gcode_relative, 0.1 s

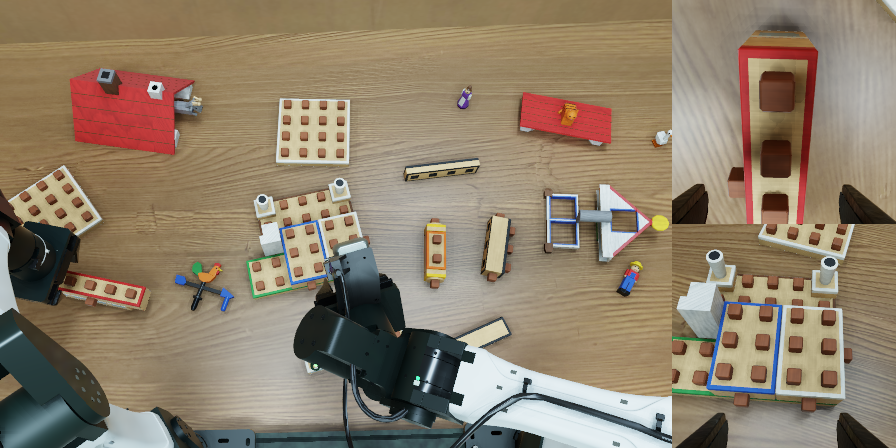R 216 17 171, 72 20 -66, 27 -96 0, 46. L 252 425 99, 0 0 -100, 98 -22 0, 52. Camera 34 36 906, 34 -1 -94, -3 -100 0

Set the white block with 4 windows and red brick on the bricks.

T1 G91 G1 X0.0 Y0.0 Z0.0 A0.0 B0.0 C0.0 S45.3
T2 G91 G1 X-0.1 Y-0.3 Z-3.9 A-0.1 B0.1 C-0.1 S52.9
